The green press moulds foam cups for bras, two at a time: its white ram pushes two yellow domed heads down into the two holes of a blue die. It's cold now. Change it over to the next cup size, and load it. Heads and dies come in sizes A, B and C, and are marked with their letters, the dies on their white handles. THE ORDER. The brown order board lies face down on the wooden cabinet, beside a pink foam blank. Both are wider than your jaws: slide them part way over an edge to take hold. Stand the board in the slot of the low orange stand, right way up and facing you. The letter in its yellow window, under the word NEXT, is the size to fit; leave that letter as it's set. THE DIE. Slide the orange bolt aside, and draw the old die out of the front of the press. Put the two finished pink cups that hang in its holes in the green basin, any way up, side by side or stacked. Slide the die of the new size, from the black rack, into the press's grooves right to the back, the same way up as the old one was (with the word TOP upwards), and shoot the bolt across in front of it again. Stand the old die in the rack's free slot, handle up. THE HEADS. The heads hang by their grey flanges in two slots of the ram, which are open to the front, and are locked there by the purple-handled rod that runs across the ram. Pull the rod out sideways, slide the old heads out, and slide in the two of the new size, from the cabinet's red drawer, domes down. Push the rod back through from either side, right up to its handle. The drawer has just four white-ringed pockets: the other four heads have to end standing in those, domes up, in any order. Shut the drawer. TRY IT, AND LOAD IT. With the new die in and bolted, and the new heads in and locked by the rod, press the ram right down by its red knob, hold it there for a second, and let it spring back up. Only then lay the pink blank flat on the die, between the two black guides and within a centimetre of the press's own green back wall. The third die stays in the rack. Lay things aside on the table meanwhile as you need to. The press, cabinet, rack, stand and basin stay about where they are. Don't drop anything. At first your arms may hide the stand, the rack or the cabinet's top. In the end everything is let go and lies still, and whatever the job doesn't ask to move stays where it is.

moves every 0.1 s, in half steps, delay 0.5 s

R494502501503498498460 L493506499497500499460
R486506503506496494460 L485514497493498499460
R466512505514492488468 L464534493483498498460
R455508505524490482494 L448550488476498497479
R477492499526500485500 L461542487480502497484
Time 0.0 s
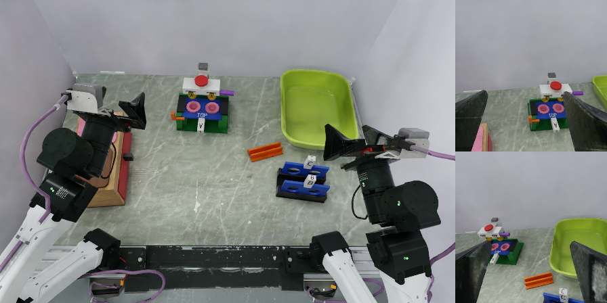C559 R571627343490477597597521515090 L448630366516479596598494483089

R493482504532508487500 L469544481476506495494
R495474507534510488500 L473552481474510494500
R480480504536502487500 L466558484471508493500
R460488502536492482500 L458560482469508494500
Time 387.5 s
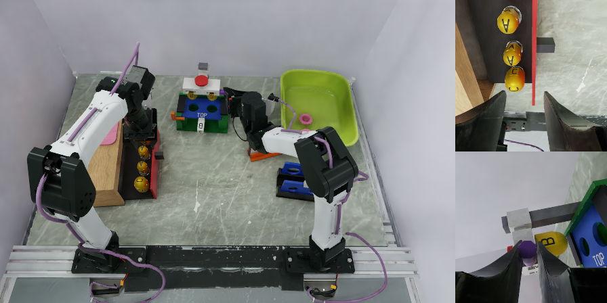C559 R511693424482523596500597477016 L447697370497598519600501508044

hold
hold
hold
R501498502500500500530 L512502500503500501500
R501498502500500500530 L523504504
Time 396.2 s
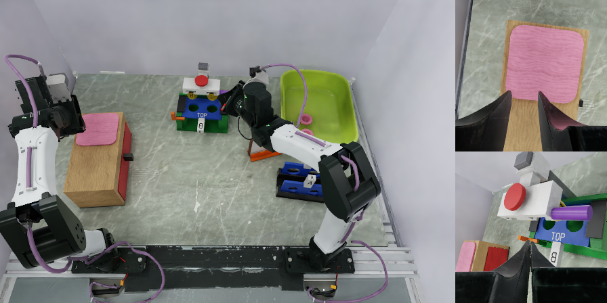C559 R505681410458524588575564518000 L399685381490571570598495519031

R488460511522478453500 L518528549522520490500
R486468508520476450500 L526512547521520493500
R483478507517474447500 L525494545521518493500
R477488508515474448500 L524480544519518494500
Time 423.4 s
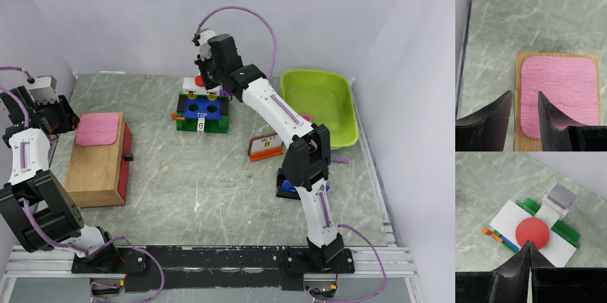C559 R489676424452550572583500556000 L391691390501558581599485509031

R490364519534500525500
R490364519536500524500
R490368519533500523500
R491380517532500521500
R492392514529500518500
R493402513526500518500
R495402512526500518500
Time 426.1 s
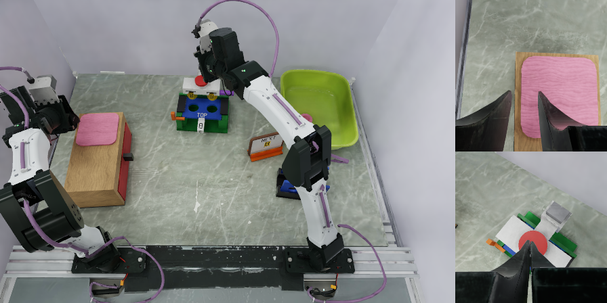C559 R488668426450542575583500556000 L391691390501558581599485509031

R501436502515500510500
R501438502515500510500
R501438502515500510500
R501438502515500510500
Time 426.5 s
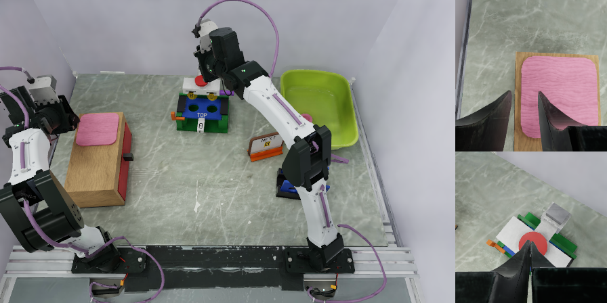C559 R488668426449541576583500556000 L391691390501558581599485509031

R501438502515500510500
R500500500500500500500
R500500500
R500504500
R500504500
R500506500
R500508500
R500508500
R498510501499498498500
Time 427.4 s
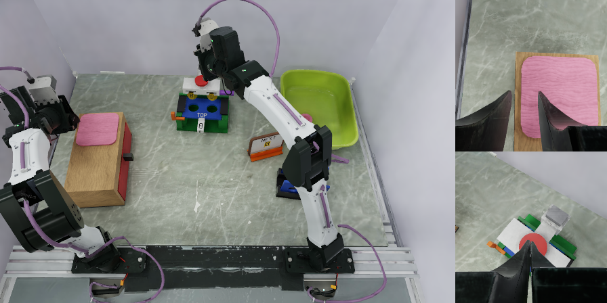C559 R488667426449540576583500556000 L391691390501558581599485509031

R493512499503494496500
R483518498508484493500
R471526498517474489500
R459538496524464482500
R449546491531454478500
R437540485540446478500
R428536478552438478500
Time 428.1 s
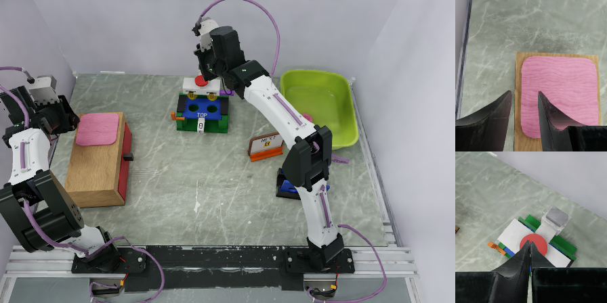C559 R488666426448540576583500556000 L391691390501558581599485509031

R424536471561434478500
R425532464568430478500
R426520454579428481500
R429508446585428485500
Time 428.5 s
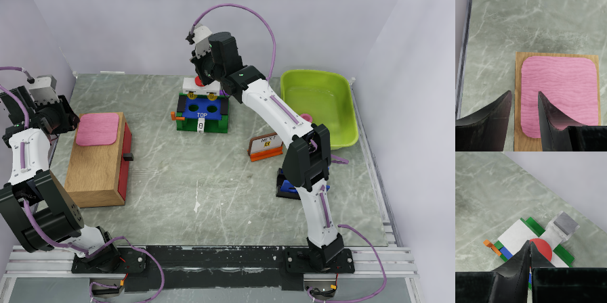C559 R482672426439537570571487569000 L391691390501558581599485509031

R435504436592428488500
R439498424596428492500
R446494415598430496500
R455492406600434499500
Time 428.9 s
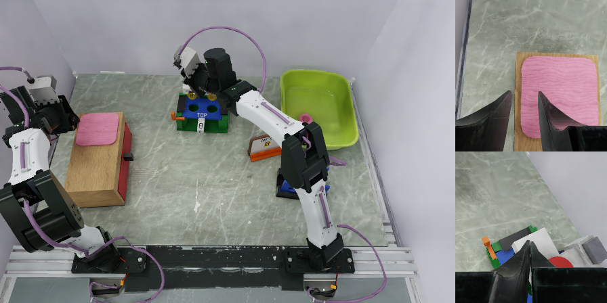C559 R474680422425531558548467581000 L391691390501558581599485509031

R464488401598438503500
R474488395595444507500
R481488396590448510500
R489488398584454511500
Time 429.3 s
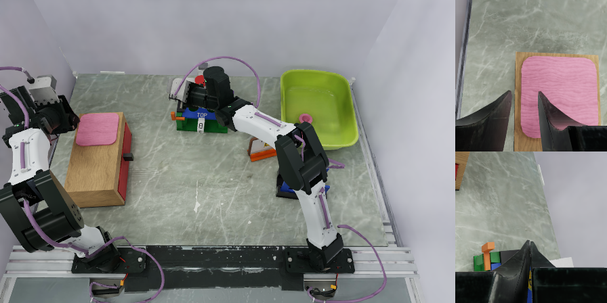C559 R465687412408518536515432572000 L391691390501558581599485509031

R495490404575460511500
R501492415562466509500
R501494428551474509500
R502496446535480506500
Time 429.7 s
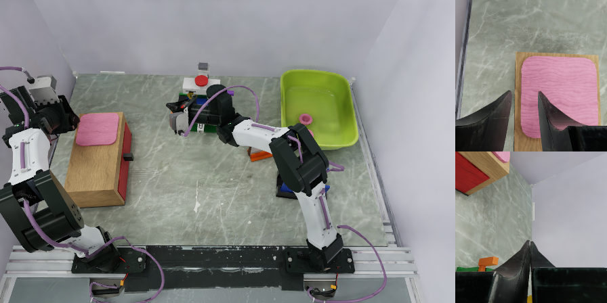C559 R461689401402509517500411545000 L391691390501558581599485509031

R502502462523488504500
R502510474512492500500
R503514480505496497500
R503520480
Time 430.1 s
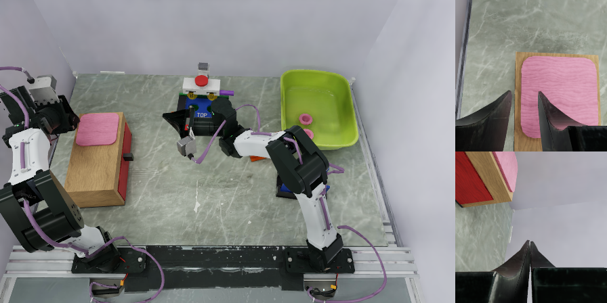C559 R461688390400502500498401514000 L391691390501558581599485509031

R502522483
R502524483
R503526485497496495500
R503526485497498495500
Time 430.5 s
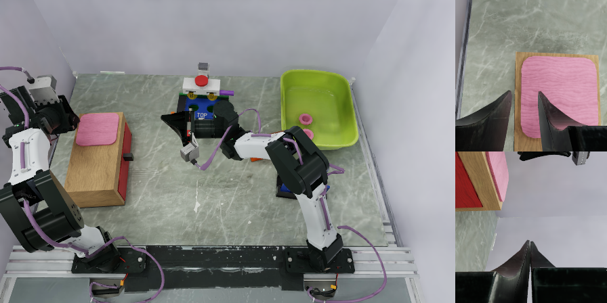C559 R461685386400498495502400501000 L391691390501558581599485509031

R503526485497498495500
R501526486497498495500
R502526487495498496500
R502526487495498496500
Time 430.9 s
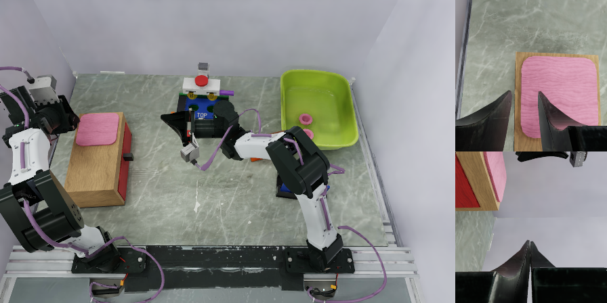C559 R461685386400498494502400500000 L391691390501558581599485509031

R502526487495498496500
R501528486495498496500
R501528486494498494500
R502526487494498494500
R501522490495498496500
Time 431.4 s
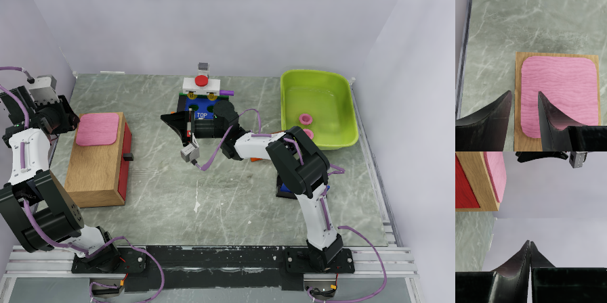C559 R461685386400498494502400499000 L391691390501558581599485509031

R501522490495498496500
R501522490495498496500
R501522490495500496500 L500504500
R501522490495500496500 L500510500
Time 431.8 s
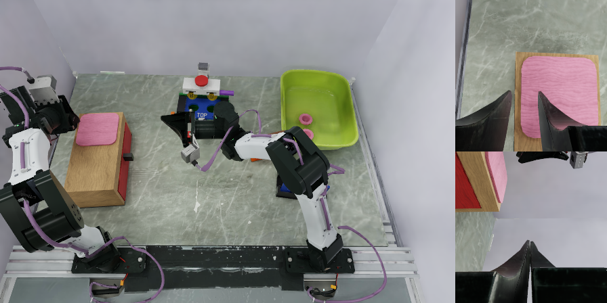C559 R461685385400498494502400500000 L391691390501558581599485509031

R501520493 L503524501
R500512496 L503532501
R501512497 L502530503
R501512497 L501524506
R501510497 L499518510
R501510497 L500520509
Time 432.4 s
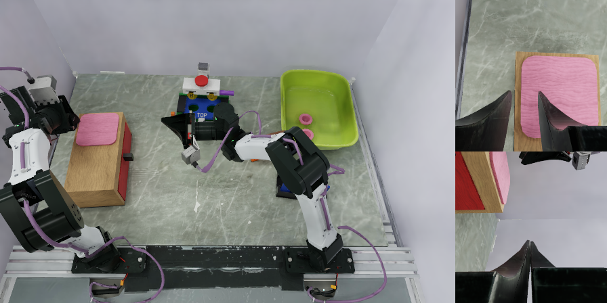C559 R461687384400499493501400501000 L391692390502558581599485509031

R501510497 L499522507501500502500
R501510497 L499522507
R501510497 L497522506
R501510497 L497524506
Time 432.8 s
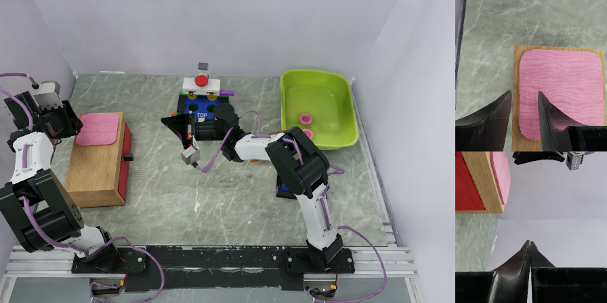C559 R461687384400499493501400501000 L392696389502559581598485508031

R501510497 L497524506
R501506497 L497522506
L497518506
L496516505
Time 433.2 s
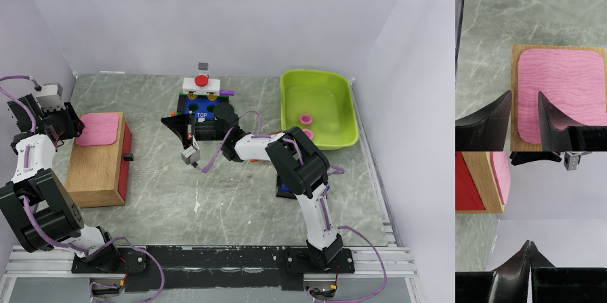C559 R461687384400499493501400501000 L392698389502558581599485508031

L496518505
L497518504
L497518504
L497518504
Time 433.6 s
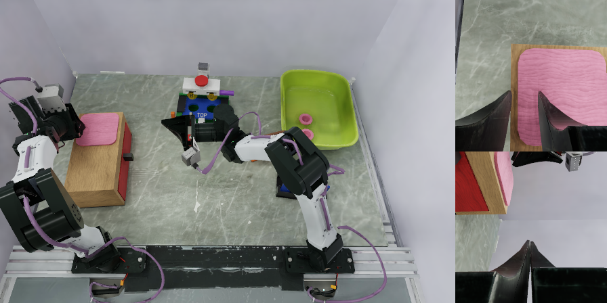C559 R461688384400500493500400502000 L392699390502557582599486508031

L497518504
L497518504
L497516502
L498512501
L499508498
L499508498
L501508497
L501508497
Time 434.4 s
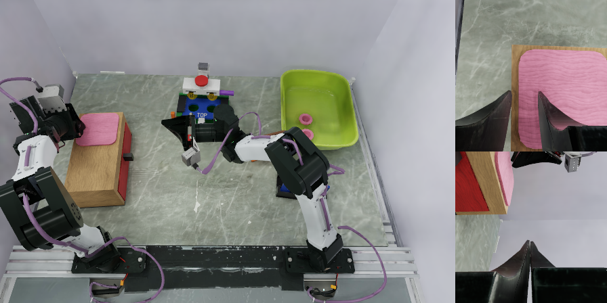C559 R461688384400500493500400502000 L392700390502558582599486508031

L501508497
L501508497
L501508497
L501508497
L501508497
L501508497
R496508500500500500540 L505508497
R491516500500500500540 L507508496
R479538500500498500538 L517508497
R469558501500498500508 L528508496
R457576505500500500505 L541508496
R450588509 L548508492
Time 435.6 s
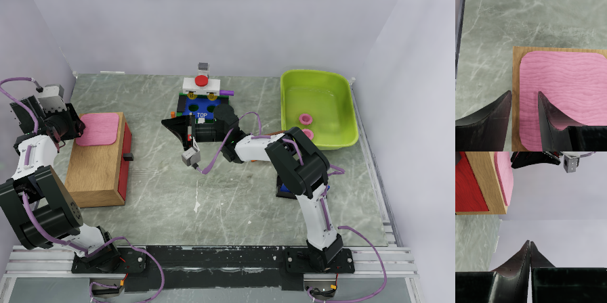C559 R461688384400499493500400502004 L392700391501557582599486508031

R459564513 L541508487495500496500
R459534516505504504500 L541510484494500494500
R459512521507506505500 L541510484494500494500
R462506523507506505500 L540510485493502495500
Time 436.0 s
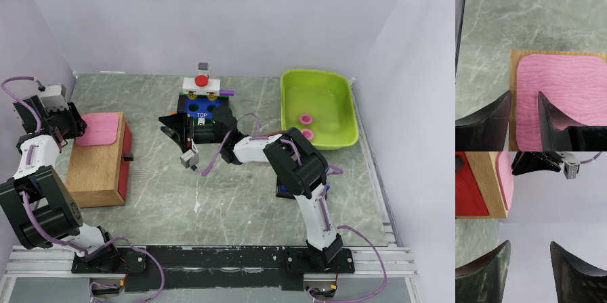C559 R459690382400499491500400502045 L393700392501556583599487508031

R464516518504506503500 L540510485492502493500
R468528516 L534510483492502493500
R469530517 L531510483492500493500
R471532518 L533510482492502493500
